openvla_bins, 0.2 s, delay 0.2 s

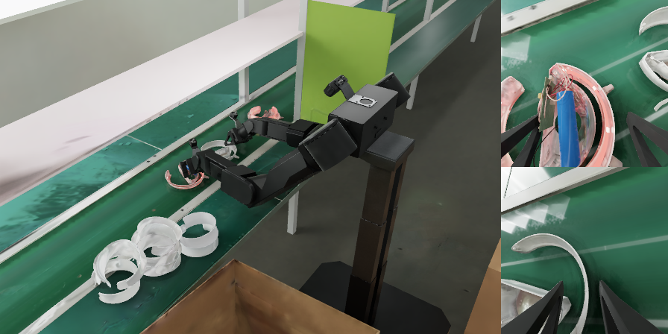R -93 -108 2283, -66 43 62, 61 -17 77, 41. L -228 12 2101, -33 28 90, 88 -26 40, 98. Camera 1223, 0 -83 -56

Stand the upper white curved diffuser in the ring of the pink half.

149 116 105 127 126 126 110 137 129 87 129 119 125 254
